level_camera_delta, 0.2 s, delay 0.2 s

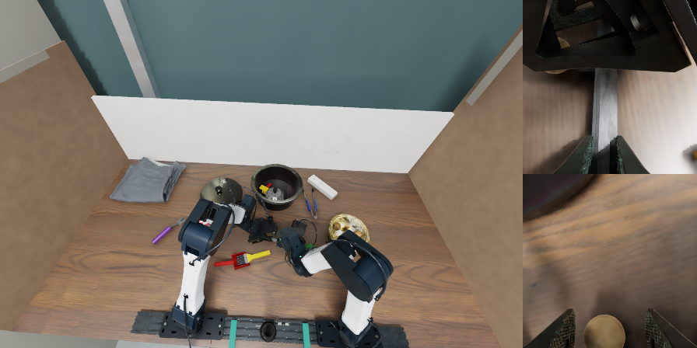R 135 856 425, -2 60 80, 93 31 -21, 40. L 58 867 405, 73 67 -14, -19 1 -98, 14. Camera 882, 2 74 67, 100 -2 0

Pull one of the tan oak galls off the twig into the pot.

R496505498492496502501 L496510496498500503486
